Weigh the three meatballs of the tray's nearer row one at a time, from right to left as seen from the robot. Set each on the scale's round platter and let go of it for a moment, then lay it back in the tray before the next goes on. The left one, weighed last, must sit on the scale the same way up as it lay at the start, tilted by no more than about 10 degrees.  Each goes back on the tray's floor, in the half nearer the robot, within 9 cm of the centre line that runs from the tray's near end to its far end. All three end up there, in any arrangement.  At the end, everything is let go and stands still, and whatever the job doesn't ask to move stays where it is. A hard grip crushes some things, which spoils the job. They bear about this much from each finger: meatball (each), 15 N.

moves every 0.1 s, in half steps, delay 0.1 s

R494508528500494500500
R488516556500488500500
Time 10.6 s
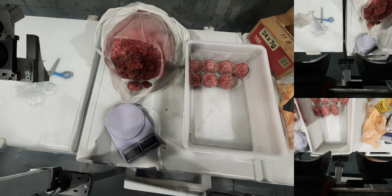C568 R591598285503589545599502489087 L420598308508588546599498486087

R484524584502482500500
R487516572504484499500
R489510572508482498500
R486508577512476497500
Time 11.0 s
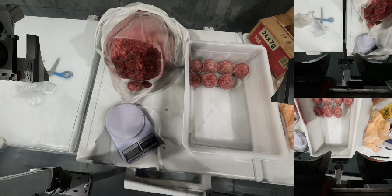C568 R590604294499591542600503495087 L420598308508588546599498486087

R481514590512468497500
R482514574508472500500
R480520574508470500493
R478520575511466502493
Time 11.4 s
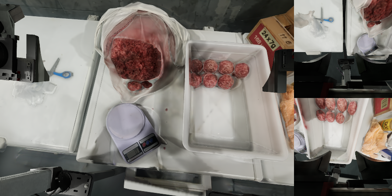C568 R588608304496591542600501505086 L420598308508588546599498486087

R474526586511462502495
R473536590511458502500
R472544588509456502500
R473542582511456502500
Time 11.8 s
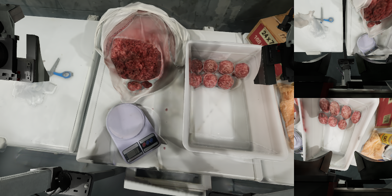C568 R586614315490590542598501520080 L420598308508588546599498486087

R474546577511458504500
R473552574511458504500
R473558572511456504500
R475542555509466504500
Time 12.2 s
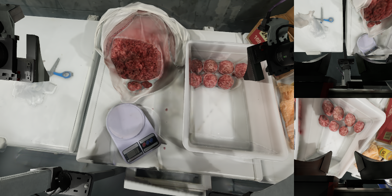C568 R585624324483590540593501537080 L420598308508588546599498486087

R477550546509468504500
R477560542509468504500
R476574540505466505500
R477572534503470505500
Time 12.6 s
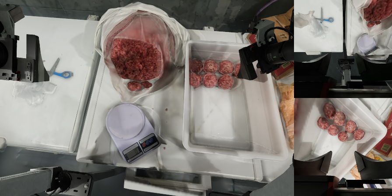C568 R584631330478589541587499549080 L420598308508588546599498486087

R479568525501476506500
R479556517503480505500
R481550515503484505500
R480548513503486505500
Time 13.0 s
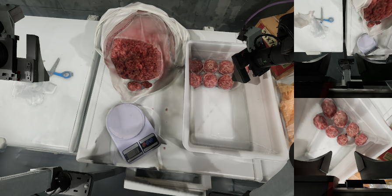C568 R583640333475589539583499556080 L420598308508588546599498486087

R480544513501486506500
R480540511501488506500
R480536511499488506500
R480538504499490506500
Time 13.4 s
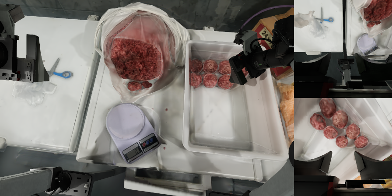C568 R583644334474588540581498558080 L420598308508588546599498486087

R480536504499490506500
R480538502497490507500
R480528504499490506500
R480524504497490507500
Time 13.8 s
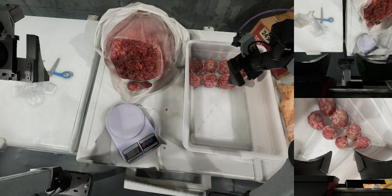C568 R583647335473588540580498559080 L420598308508588546599498486087

R480522500497492507500
R480520500497492507500
R480518500497492507500
R481518498497492507500
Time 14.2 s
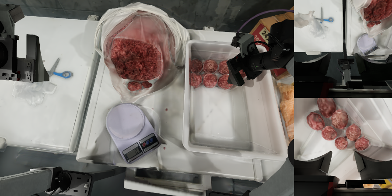C568 R583648335473588540580498560080 L420598308508588546599498486087

R483516498497494507500
R489512496497496505500
R494504499
hold
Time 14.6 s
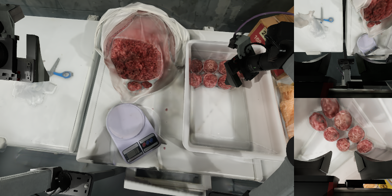C568 R581650335469587538578500562080 L420598308508588546599498486087

hold
hold
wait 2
R498524502
R495546507
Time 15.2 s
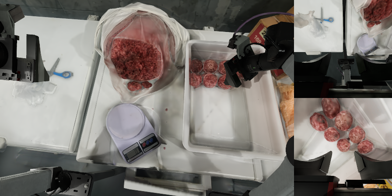C568 R580650335469587538578501563080 L420598308508588546599498486087

R493562508
R495550507
R500538508
R504528509
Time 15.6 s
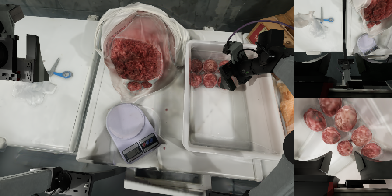C568 R579658335468588535577502563080 L420598308508588546599498486087

R504528507
R503530503
R503528505
R505526503
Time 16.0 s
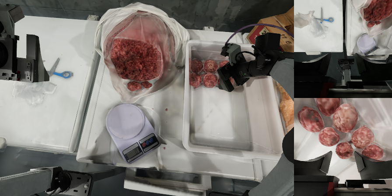C568 R579662336468587537577501563080 L420598308508588546599498486087

R505524503
R504524501
R504522501
R502516500
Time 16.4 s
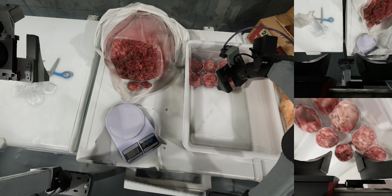C568 R579665336468587537577501563080 L420598308508588546599498486087

R504512499
R504508499
R504506499
R503506497
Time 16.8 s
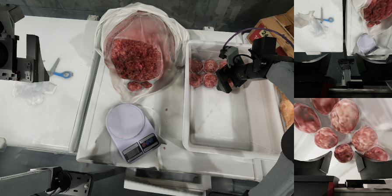C568 R579666336468587538577501563080 L420598308508588546599498486087

R503508497
R503506497
R502504500
hold
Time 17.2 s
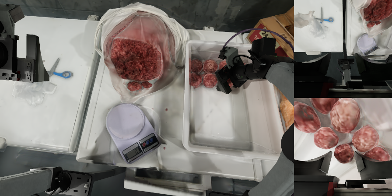C568 R579667336468587537577501563080 L420598308508588546599498486087

hold
hold
hold
hold
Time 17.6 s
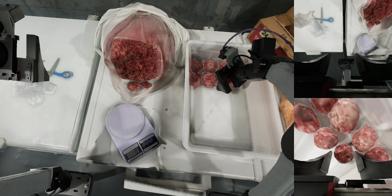C568 R579667336468587538578501563080 L420598308508588546599498486087

hold
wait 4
R502500500500500498495
R502500500500500500495
R502500500500500500493
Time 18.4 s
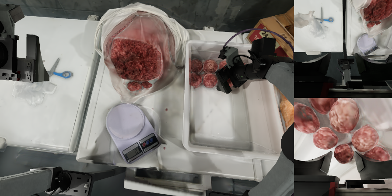C568 R579667336469587538578501563077 L420598308508588546599498486087

R502500500500500500493
R502500500500500500493
R500500500500500500493
R500500500500500500493
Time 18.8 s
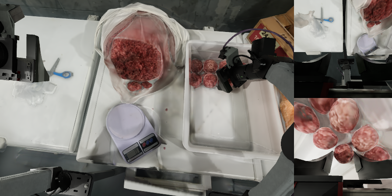C568 R579667336469587538578501563068 L420598308508588546599498486087

R500500498500500500493
R500500498500500500493
R499500496498500502493
R499500496498500500493
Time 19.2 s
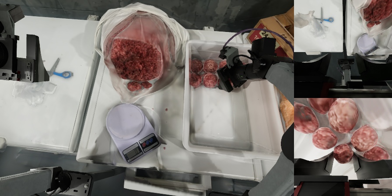C568 R580667337470587538578500562061 L420598308508588546599498486087

R497500497498498500493
R497500497500498500493
R499500496498500500493
R499500496498500500495
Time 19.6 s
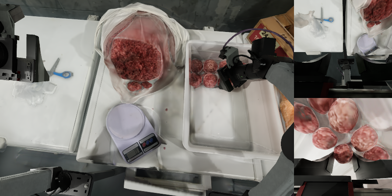C568 R580667337470587538578500562057 L420598308508588546599498486087

R499500496498500500506
R491472498506500501500
R485442499513500501500
R469400497518500500500
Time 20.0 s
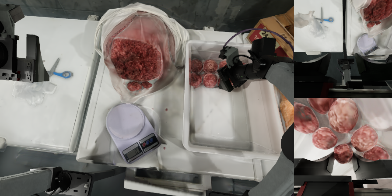C568 R580667336470587538578500562056 L420598308508588546599498486087

R450356497523500501500
R457362508525498501500
R445352502521500502500
R437354493515502501500
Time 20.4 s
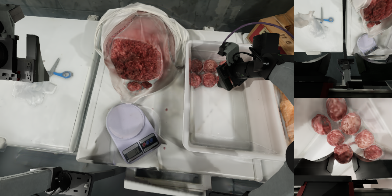C568 R573655334468585542577498564056 L420598308508588546599498486087

R412352483511504502500
R431372486515504501500
R428372479515504501500
R436390477513508501500
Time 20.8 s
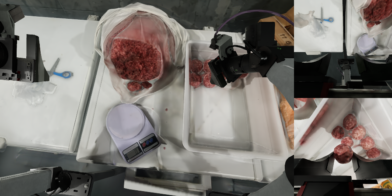C568 R560643331466585541576499565056 L420598308508588546599498486087

R433398476513508501500
R425400474515506503500
R445408483517506502500
R448414485517508502500
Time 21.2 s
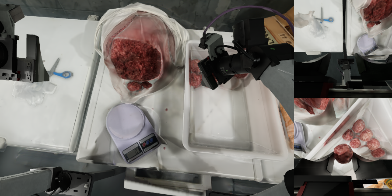C568 R549636325466585539575500566056 L420598308508588546599498486087

R445418483517510502500
R432416478517508502500
R441418482517506504500
R443422482517508504500
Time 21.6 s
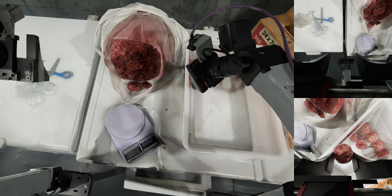C568 R538633320466586539576501566056 L420598308508588546599498486087

R441424482520510506500
R432424478520510506500
R441426482520508506500
R443432484518508508500
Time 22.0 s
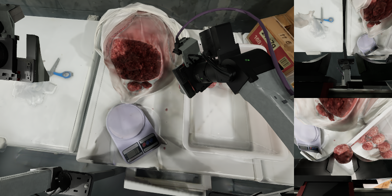C568 R527630315466586538575501566056 L420598308508588546599498486087

R441436484518510508500
R430436479518510508500
R439434483518508508500
R437436485519508510500
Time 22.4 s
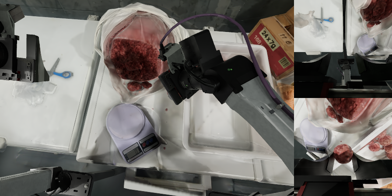C568 R517630309465586537575502566056 L420598308508588546599498486087

R438436489521510510500
R428438487521510512500
R433438492521508512500
R430442497520510514500
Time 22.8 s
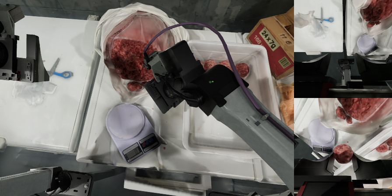C568 R507630302466586537575502566056 L420598308508588546599498486087

R427450502520510514500
R416460498518510515500
R425466504517508513500
R424478509517510513500
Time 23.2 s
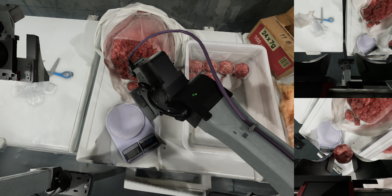C568 R497630297465586537575502566056 L420598308508588546599498486087

R421480513518510515500
R408484510518510517500
R419478512518508517500
R422488519520508518500
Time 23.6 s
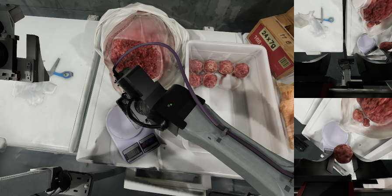C568 R488635292466587536575502566056 L420598308508588546599498486087

R426498527520510518500
R422514526520510518500
R433512521518508515500
R446528522512508510500
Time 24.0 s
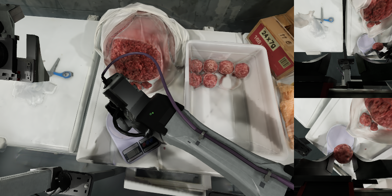C568 R479640291464585538576503565056 L420598308508588546599498486087

R454530531512508508500
R458532534510508506500
R464522531511506506500
R469510525510504506500
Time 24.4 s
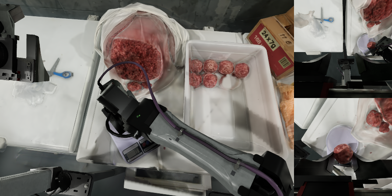C568 R476651292467587536577502564056 L420598308508588546599498486087

R472498523512504508500
R476494520511504506500
R478496519510504506500
R480496519509504504500
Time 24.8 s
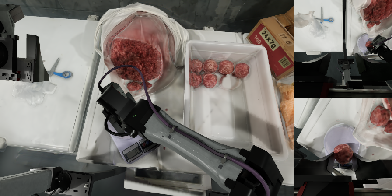C568 R475655292469588535577502564056 L420598308508588546599498486087

R480496519509504504500
R482494518509504504500
R482492518509504504500
R481494516509504504500
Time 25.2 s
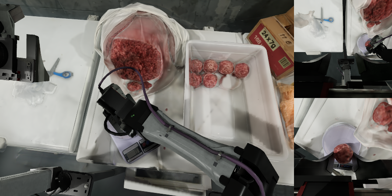C568 R476658292471589534577501564056 L420598308508588546599498486087

R481494516509504504500
R482494518509504504500
R481494516509504504500
R481494516509504504500
R482494518509504504500
R483494518508502507500
R483494516508502507500
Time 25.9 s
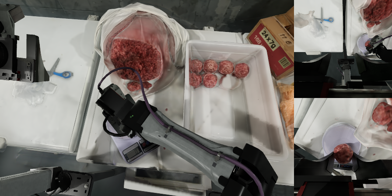C568 R475658292472589535577500564056 L420598308508588546599498486087

R483494516508502507500
R483494516508502507500
R487496513508502507500
R492498508508502507500
R495498505506502507500
R500500502506502507500
R500498502506502507522
R498496502505502505522
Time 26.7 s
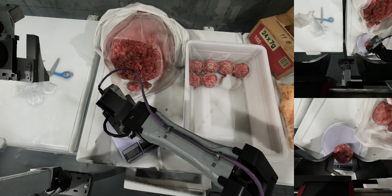C568 R475659292471589536577500563060 L420598308508588546599498486087

R498490502505500505514
R500486502
R502488500
R505488497
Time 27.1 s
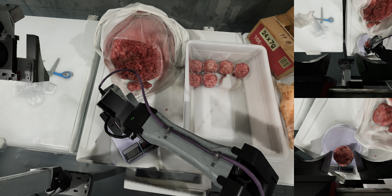C568 R475660292470588537578500563078 L420598308508588546599498486087

R503484497
R502482500
R500480500
R500480500
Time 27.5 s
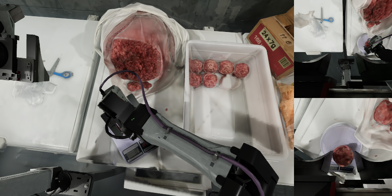C568 R475660292471588537578500563078 L420598308508588546599498486087

R498480500
R498488500
hold
hold
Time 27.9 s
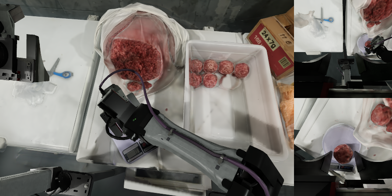C568 R475658292469587538578500563078 L420598308508588546599498486087

hold
R500502500500500498495
R500502500500500498495
R500502500500500498493
R500502500500500498493
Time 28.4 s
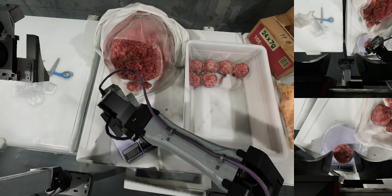C568 R475658292469587538578500563073 L420598308508588546599498486087

R500502500498500500493
R500502500498500500493
R500502500498500500493
R500502500498500500493
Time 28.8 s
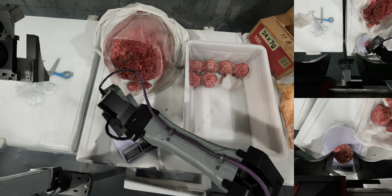C568 R475658292469587538578500563063 L420598308508588546599498486087

R500502500498500500493
R500502500498500500493
R500502500498500500493
R500502500498500500493
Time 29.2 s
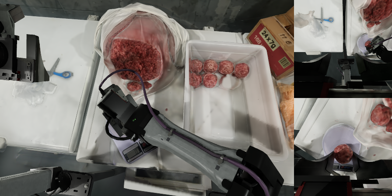C568 R475658292469587538578500563058 L420598308508588546599498486087

R500502500498500500493
R500502500498500500495
R500502498498500500506
R506476490503500505500
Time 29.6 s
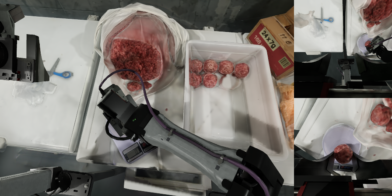C568 R475658292469587538578500563056 L420598308508588546599498486087

R515452482508500508500
R536412469511500514500
R549374461515500519500
R565358461515500519500
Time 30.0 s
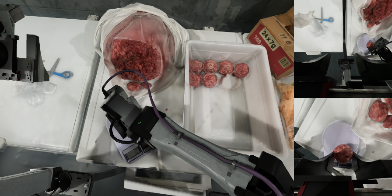C568 R479653289468586539578500563056 L420598308508588546599498486087

R580366464511502514500
R592410469503506505500
R597448474500512498500
R598472482496516493500
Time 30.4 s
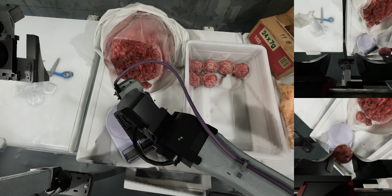C568 R489629284460579546579504562056 L420598308508588546599498486087

R575488486496512493500
R575486489497514497500
R584484492500520500500
R599480492500524500500
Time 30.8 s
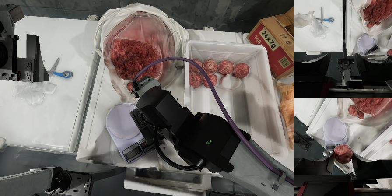C568 R500626283464581547582503557056 L420598308508588546599498486087

R577480495502520502500
R576484500502522502500
R584496500502526500500
R601500502500530498500
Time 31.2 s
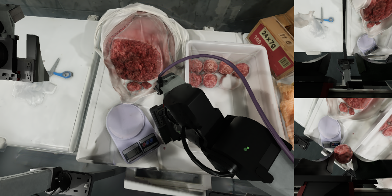C568 R512622282467580550587504549056 L420598308508588546599498486087

R580496501502524498500
R579496503504526499500
R583504504504526499500
R599510505502532498500
